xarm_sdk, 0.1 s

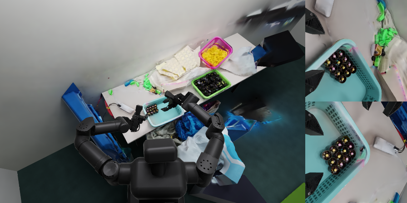R 596 -60 152, 15 60 -78, 97 -24 0, 70. L 515 116 151, 70 -19 -69, -27 -96 0, 69. Camera -103 25 1388, 51 0 -86, 1 -100 0
right.set_servo_cartesian([595.8, -60.1, 151.6, 179.9, -38.3, 75.9])
right.set_gripper_position(552)
left.set_servo_cartesian([515.0, 116.2, 151.2, -179.9, -46.2, -15.6])
left.set_gripper_position(546)

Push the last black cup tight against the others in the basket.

finish()
